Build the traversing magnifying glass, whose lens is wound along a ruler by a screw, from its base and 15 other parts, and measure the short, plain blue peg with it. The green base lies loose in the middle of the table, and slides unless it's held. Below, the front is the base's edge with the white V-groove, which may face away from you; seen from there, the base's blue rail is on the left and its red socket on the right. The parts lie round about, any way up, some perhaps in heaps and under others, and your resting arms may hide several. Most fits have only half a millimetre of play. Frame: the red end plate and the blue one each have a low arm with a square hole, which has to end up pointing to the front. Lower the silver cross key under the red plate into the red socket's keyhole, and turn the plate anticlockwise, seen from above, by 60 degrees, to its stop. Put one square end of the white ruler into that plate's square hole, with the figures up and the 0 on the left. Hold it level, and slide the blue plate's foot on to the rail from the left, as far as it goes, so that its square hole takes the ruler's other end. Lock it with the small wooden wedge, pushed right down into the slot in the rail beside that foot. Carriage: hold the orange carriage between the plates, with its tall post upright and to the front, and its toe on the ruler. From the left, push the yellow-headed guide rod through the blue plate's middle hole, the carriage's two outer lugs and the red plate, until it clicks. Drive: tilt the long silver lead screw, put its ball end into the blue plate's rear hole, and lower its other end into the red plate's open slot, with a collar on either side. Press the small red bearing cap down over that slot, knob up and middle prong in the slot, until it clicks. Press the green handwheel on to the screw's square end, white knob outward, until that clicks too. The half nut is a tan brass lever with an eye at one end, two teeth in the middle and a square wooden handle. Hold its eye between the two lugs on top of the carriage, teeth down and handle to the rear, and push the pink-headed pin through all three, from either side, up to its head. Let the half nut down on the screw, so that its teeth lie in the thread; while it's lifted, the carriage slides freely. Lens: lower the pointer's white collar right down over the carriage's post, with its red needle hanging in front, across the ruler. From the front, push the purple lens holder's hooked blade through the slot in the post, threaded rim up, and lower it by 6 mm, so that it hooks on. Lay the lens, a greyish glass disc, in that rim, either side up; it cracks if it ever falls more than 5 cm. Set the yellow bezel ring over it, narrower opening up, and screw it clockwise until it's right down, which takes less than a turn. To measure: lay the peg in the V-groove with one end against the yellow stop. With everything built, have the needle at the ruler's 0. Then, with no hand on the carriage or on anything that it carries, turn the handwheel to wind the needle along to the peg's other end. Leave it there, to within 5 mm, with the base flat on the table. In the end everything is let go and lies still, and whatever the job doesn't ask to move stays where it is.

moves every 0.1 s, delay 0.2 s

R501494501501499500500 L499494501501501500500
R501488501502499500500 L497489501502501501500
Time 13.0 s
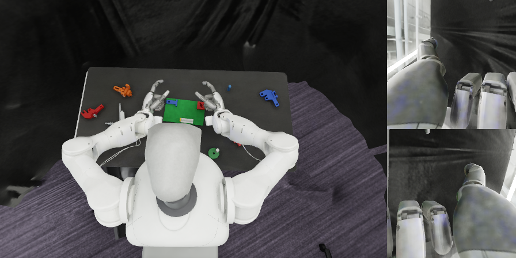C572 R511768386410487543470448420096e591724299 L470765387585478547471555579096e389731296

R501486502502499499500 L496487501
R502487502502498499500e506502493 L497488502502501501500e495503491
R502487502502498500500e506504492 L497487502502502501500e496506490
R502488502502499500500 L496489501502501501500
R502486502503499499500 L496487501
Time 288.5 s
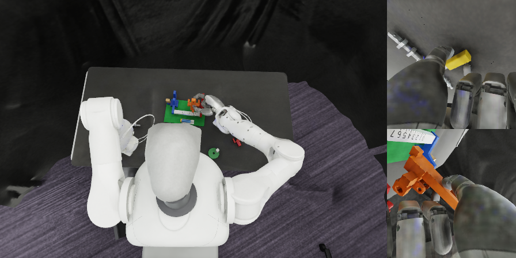C572 R503779372413550508490497401013e595727292 L405808333508599511401509494034e429679319

hold
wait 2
L500500500500499499465
L500500500500499499465
L500500500500500500488
L500500500500500500488
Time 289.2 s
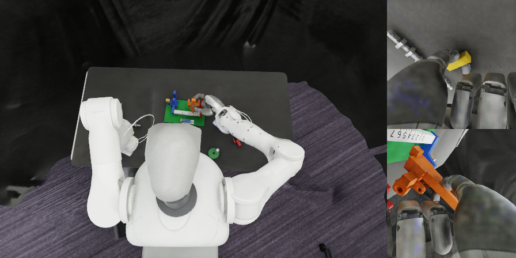C572 R503779372413550508490497401013e595727292 L405809333509599511401509493014e429679319

L500500500500500500488
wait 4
L500494500
L500488500
L500486500
L500486500
L500491500
L501495506500505500490
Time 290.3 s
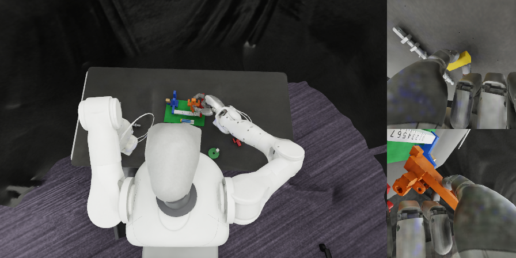C572 R503779372413550508490497401013e595727292 L405804333508599511401509493014e430675318

L503496511500509501490
L503496513500510501490
L503497511500509501490e497497498
L503496511500509501490e494497498
L503496512500510501490
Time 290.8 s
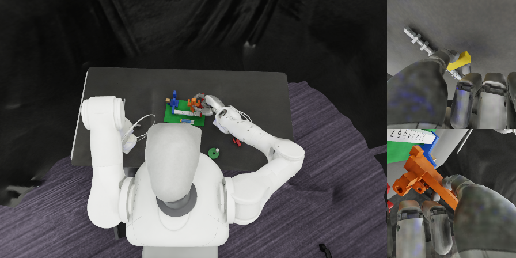C572 R503779372413550508490497401013e595727292 L406801337509599510401508506014e433672317

L503496513500511501490
L503496511500509501490
L502496511500509501490e495497498
L503496513500510501490e491496498
L503496513500510501490
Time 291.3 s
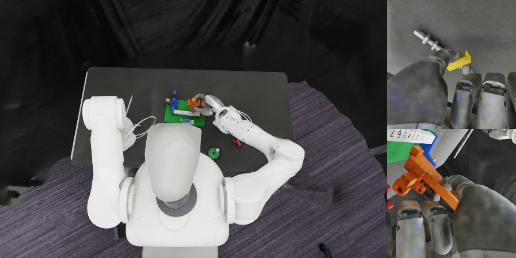C572 R503779372413550508490497401013e595727292 L408799343509599508403506524014e434671317

L503497510500508500490
L503496511500509500490
L503496513500510501490e494497498
L503496513500511501490e490497498
L502496510500508501490
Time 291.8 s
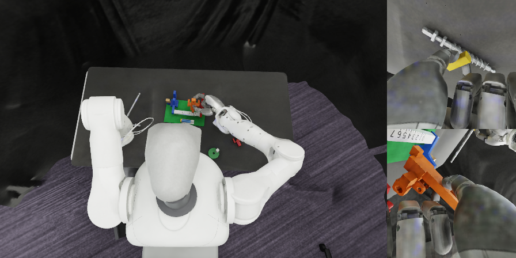C572 R503779372413550508490497401013e595727292 L410797349509599506409506541014e433670316

L502496510500508501490
L503496512500510501490e494498498
L503496513500511501490e491498498
L502497511500509501490
L503497511500509501490
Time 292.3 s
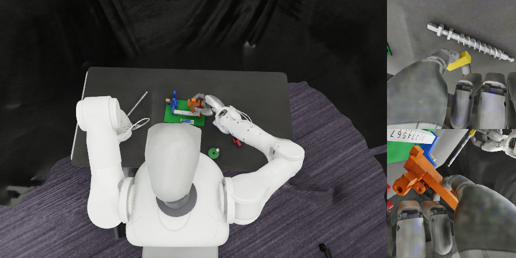C572 R503779372413550508490497401013e595727292 L412795355508600505418504557014e431668315

L504497513500510501490e493499499
L503497513500511501490e489500498
L502498510500508500490
L503499510500508500490
L503500512500511501490
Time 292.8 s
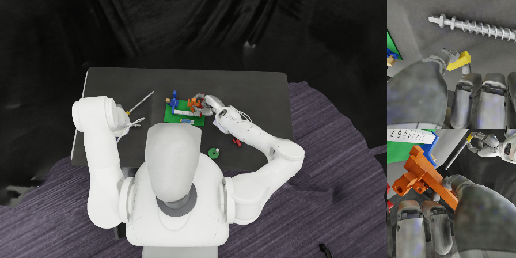C572 R503779372413550508490497401013e595727292 L414794362507600503429503571014e428668315

L503500514500512501490e493503500
L503500510500508501490e489502499
L502501509500507501490
L503501512499510501490
L503501513499512501490
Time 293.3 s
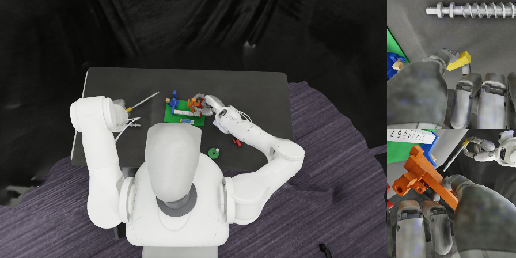C572 R503779372413550508490497401013e595727292 L416793368506600502443502582014e426669315

L503501510500509501490e492504500
L503502510500508501490e490504500
L502502512500510500490
L504502512500511500490
L503501509500508501490
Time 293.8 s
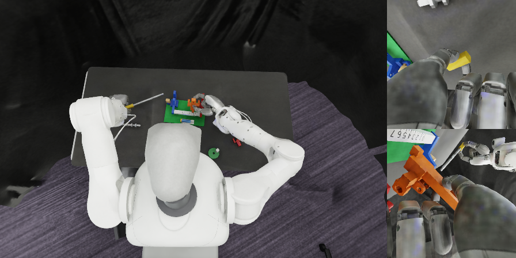C572 R503779372413550508490497401013e595727292 L418794374505600501459501591014e425672316

L503501510500509501490
L503501512500510501490e493507501
L503502511500510501490e492507501
L502502510500508501490
L502501509499508501490
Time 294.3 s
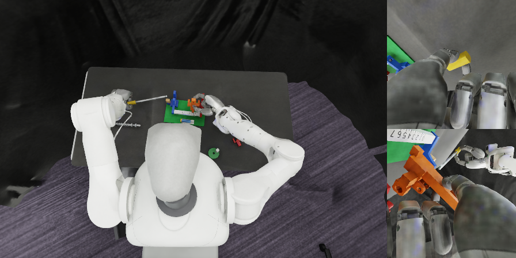C572 R503779372413550508490497401013e595727292 L420795380503600500476500597014e424675317

L502501508499507500490
L502501507500506500490
L502501507500506501490
L502501506500506501490
L502501505500505500490e493505500
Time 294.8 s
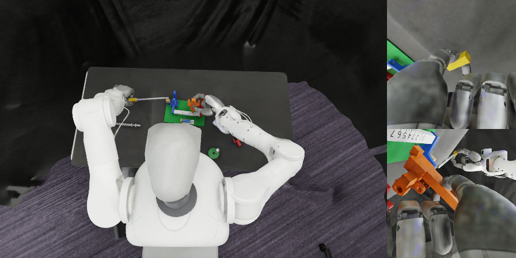C572 R503779372413550508490497401013e595727292 L421795384502600500489501599014e423679319

L501501504500504500490e492504499
L500501504500503500490
L501501504500504500490
L501501504500504500490
L501501503500503501490
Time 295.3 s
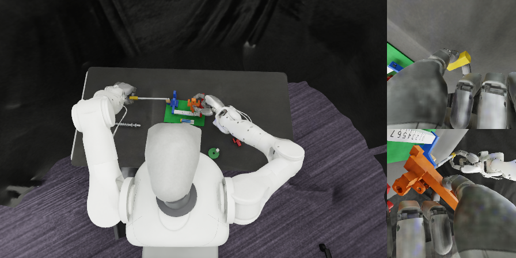C572 R503779372413550508490497401013e595727292 L422795387502600500497500600014e422681319

L501501503499502501490
L501500503499503500490
L501500503500503500490
L501501503500503500490
L501501503
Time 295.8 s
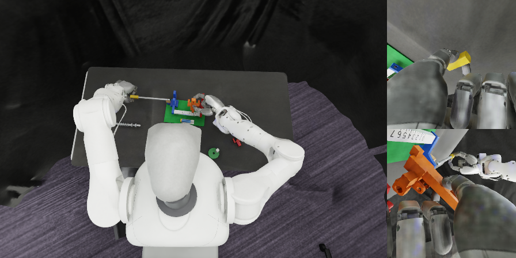C572 R503779372413550508490497401013e595727292 L422796389501600499503501600014e422683319

L501501502500503500490
L501500502500503500490e495502499
L501500503500503501490e494503499
L500501504
L500501502500502500490
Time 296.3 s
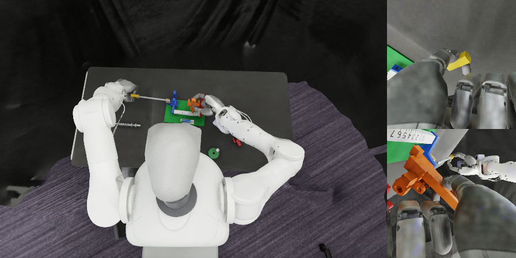C572 R503779372413550508490497401013e595727292 L423796390501600499508501600014e421684320

hold
hold
hold
hold
L502500500500498501490
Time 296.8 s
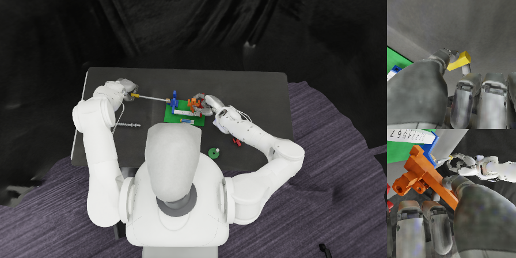C572 R503779372413550508490497401013e595727292 L423796391500600499510501599014e421685320

L503499500500496502490
L504498500501495502490
L504499500501495502490
L502500500
hold
hold
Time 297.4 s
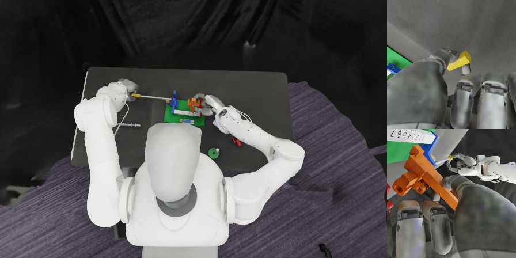C572 R503779372413550508490497401013e595727292 L424796391497600500503500600014e423683320

hold
L502499500
L504499500
L504499501
L504500500
L503500500
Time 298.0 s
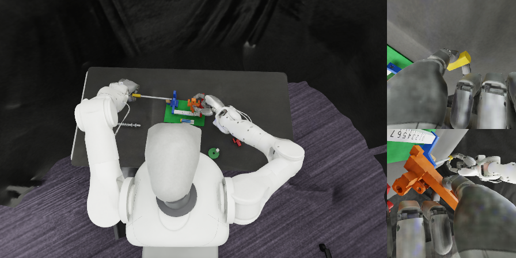C572 R503779372413550508490497401013e595727292 L425796391497600500503500600014e423683320

L503500500
L504499500
L504499500e495499499
L504500500e493500499
L502500500
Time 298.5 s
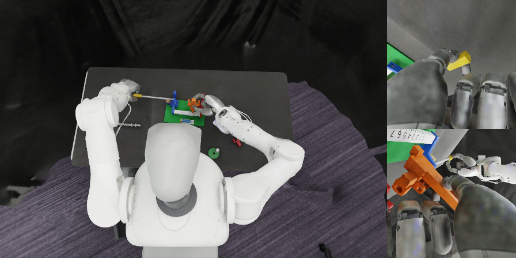C572 R503779372413550508490497401013e595727292 L427795391497600500503500600014e424682320

L502500500
L503500499
L503500500
L504500500
L504500500
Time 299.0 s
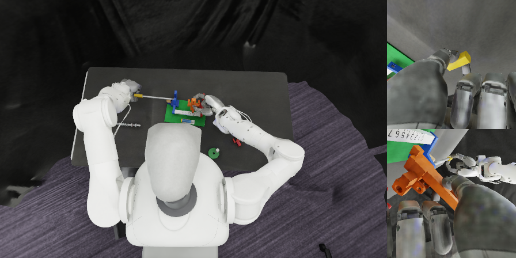C572 R503779372413550508490497401013e595727292 L428795390497600500503500600014e423682319

L503500500
hold
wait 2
L500500501499501500490
L499500502499502500490
L499501503500502500490
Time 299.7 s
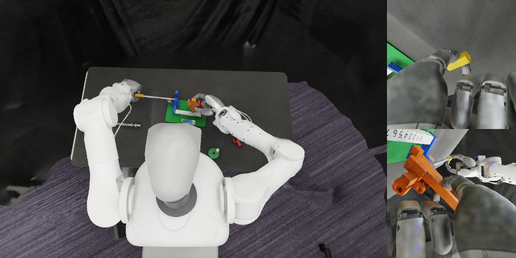C572 R503779372413550508490497401013e595727292 L429795391497600500503501600014e423682320

L498501503500502499490
L497501503
L498500502
hold
hold
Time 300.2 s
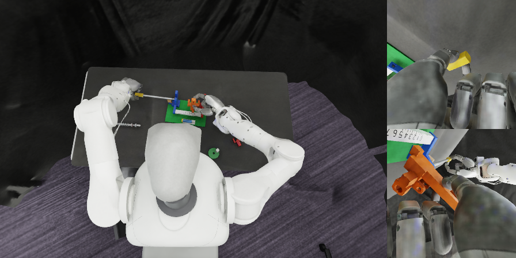C572 R503779372413550508490497401013e595727292 L428796392498600499506501600014e422684320

hold
L500500500500501500490
hold
L501500500
L502499500
L502500500
L501500501
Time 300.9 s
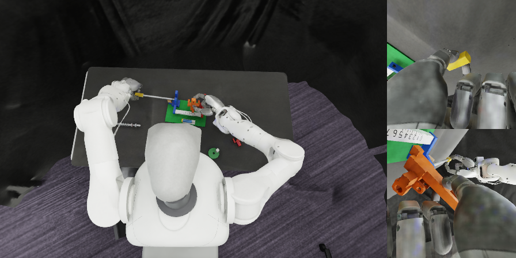C572 R503779372413550508490497401013e595727292 L429796392498600499506501600014e422684320

L501501501
hold
L501501499
L500501499
L500500499e494500499
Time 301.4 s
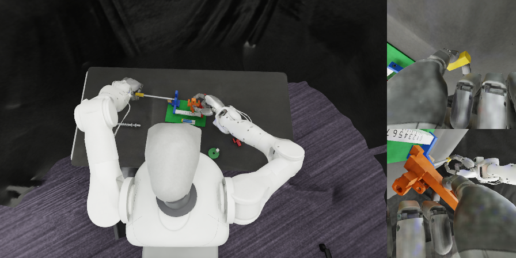C572 R503779372413550508490497401013e595727292 L429796392498600499506501600014e422684320

Le494499498
L500499499
hold
L500499501
L501499501
